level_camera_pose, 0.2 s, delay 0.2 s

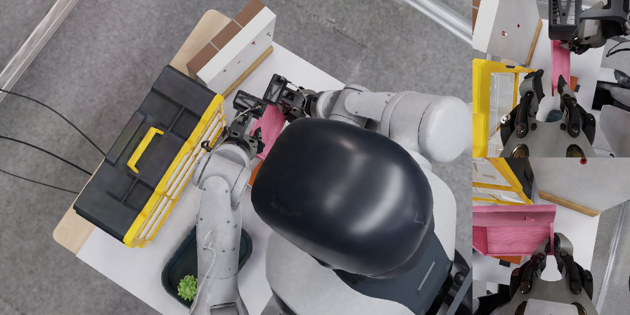R 110 1437 368, -59 76 27, 41 0 91, 5. L 33 1333 280, 25 78 57, 91 1 -41, 25. Camera 1601, 0 99 16, 100 0 0
R527859342441576527541500591005 L508833320525578557591501459025

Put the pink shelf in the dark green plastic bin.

R528859342441576526541500591000 L512842326525579556591500459000
